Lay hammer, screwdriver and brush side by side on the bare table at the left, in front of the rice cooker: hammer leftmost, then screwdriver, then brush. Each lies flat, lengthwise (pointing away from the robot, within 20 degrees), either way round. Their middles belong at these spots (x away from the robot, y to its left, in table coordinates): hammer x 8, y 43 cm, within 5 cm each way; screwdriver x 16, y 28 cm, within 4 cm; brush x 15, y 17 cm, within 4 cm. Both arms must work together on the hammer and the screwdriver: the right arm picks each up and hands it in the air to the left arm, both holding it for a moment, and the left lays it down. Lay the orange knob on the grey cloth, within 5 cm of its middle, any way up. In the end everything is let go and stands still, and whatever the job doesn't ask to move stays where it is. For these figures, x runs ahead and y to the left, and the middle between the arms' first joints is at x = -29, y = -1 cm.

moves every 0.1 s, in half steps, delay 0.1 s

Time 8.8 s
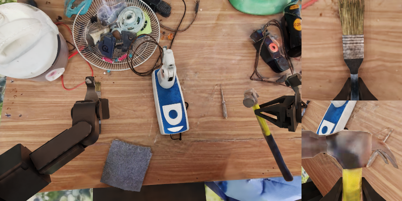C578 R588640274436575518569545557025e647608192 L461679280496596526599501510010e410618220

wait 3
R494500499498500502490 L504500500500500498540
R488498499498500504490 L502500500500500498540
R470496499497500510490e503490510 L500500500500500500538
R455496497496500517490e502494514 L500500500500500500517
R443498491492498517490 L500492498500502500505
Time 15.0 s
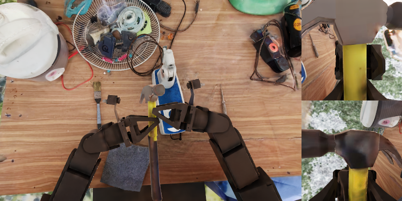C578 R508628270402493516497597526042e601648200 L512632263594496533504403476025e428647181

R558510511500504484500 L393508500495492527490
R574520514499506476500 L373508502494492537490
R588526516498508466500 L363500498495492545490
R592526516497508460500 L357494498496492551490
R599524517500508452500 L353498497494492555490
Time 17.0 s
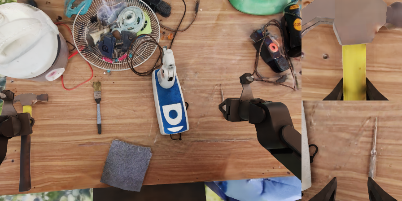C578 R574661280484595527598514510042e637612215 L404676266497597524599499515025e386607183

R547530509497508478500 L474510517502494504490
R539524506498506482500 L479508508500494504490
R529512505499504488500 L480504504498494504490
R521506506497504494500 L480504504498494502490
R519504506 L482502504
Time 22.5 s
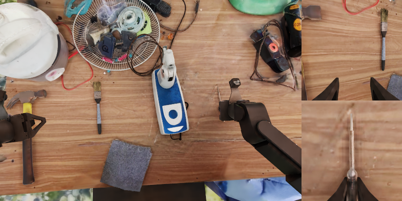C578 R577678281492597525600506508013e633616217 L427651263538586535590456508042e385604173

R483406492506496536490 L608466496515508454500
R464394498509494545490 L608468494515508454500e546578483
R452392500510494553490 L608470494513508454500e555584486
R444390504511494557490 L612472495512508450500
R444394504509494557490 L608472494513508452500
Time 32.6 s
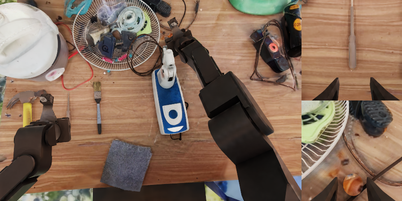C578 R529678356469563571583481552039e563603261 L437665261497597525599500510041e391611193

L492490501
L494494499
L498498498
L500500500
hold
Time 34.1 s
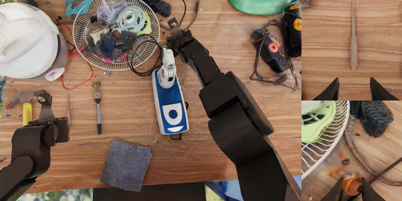C578 R529677356470564571583481552024e564604260 L437663261496597526600501510041e390610193

R505474493e577556471
R512478468
R514464460
R518440444505494507490
R528432430505492507490
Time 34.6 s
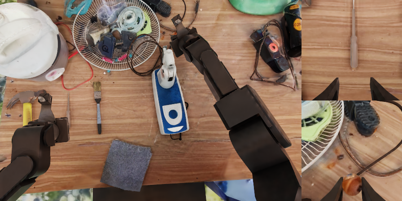C578 R533669352472565570583479552024e583615253 L437663261496597526600501510041e390610193

R539436405505490506490
R548444390504490504490
R538446379505490506490
R532450374502490504490
R515456369502488504490e572532405
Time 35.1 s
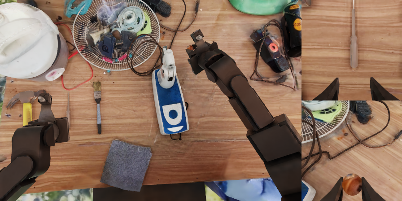C578 R544656329467564569580480557024e608623235 L437663261496597526600501510041e390610193

R507464366502488504490e561530404
R490480362503490506490
R482488359502490502490
R464496363500490502490
R446500367500488504490
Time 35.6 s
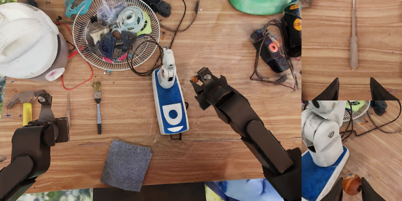C578 R543651298461563567575480562024e620630216 L437663261496597526600501510041e390610193

R429510373498488502490
R415520373496488502490
R395520377497488506490
R389522378495486507490
R394524379495488507490
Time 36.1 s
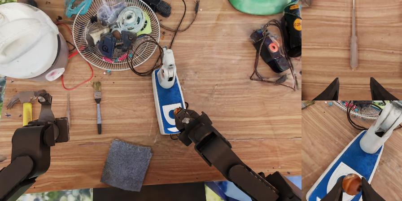C578 R527653271458563565570477567024e615639204 L437663261496597526600501510041e390610193

R400524383494490505490e424558434
R397528379493488505490e421554429
R398528383493490507490
R409542396493492505490
R417556405492494503490
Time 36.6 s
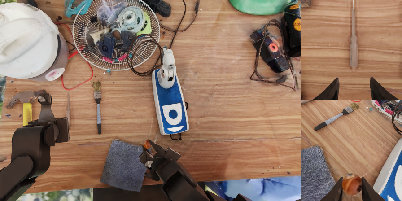C578 R503658246451561562565478573024e598650191 L437663261496597526600501510041e390610193

R437576425492496499490
R449580437492496499490
R474572463494500497490
R483562472494500499490
R492540483
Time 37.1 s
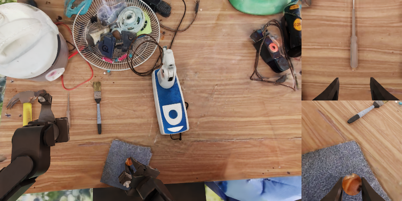C578 R491672234449561560563479575024e589654182 L437663261496597526600501510041e390610193

R496528484494500499490
R496512486
R497508488
R497506488
R497506488
R497506488
R497506490
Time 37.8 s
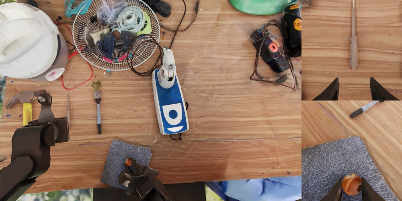C578 R491675233449562559562479575024e589654181 L437663261496597526600501510041e390610193

R497504494
hold
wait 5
R500500500500500500516
R500500500500500500516
R500500500500500500515
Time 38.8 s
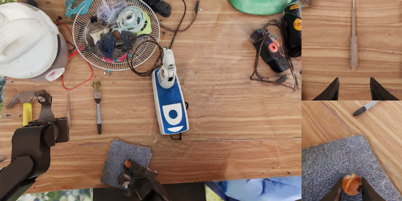C578 R490676232449563559562480576030e588655180 L437663261496597526600501510041e390610193

hold
hold
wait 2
R504490496
R507482491
R516458482
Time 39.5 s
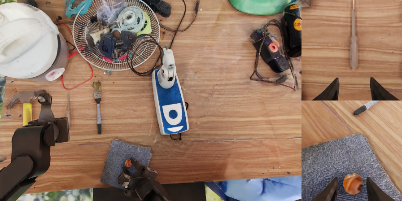C578 R490676232449563558563481576039e589655180 L437663261496597526600501510041e390610193

R525440475
R529430471
R533436470
R526450477
R518462484
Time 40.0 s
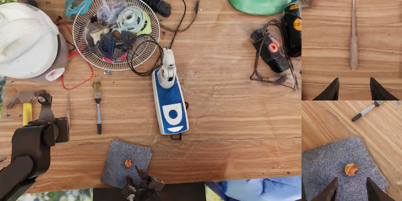C578 R495663226449564558563482575039e591654177 L437663261496597526600501510041e390610193

R513482492
R512492497
R510500497
R510500499
R510500499
R510500497
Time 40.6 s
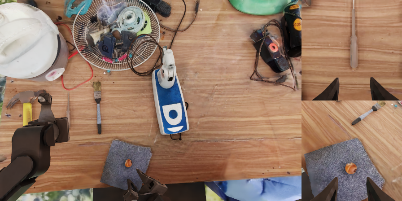C578 R496660225448563558563482575039e592654176 L437663261496597526600501510041e390610193

R508500499
hold
hold
hold
hold
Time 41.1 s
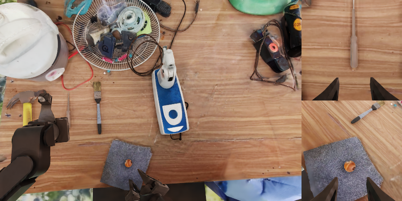C578 R497660225449563558563481575039e593653176 L437663261496597526600501510041e390610193

hold
hold
hold
hold
hold
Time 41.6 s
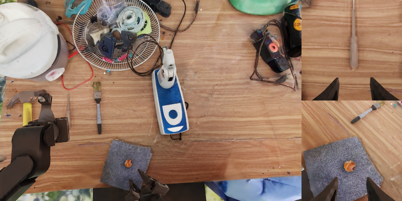C578 R497660225449563558563481576039e593653176 L437663261496597526600501510041e390610193

hold
hold
hold
hold
hold
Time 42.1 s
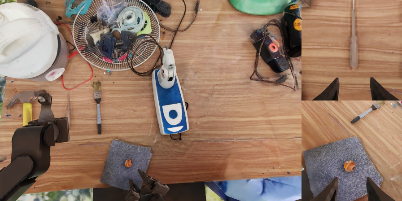C578 R497660225449563558563481576039e593653176 L437663261496597526600501510041e390610193

done
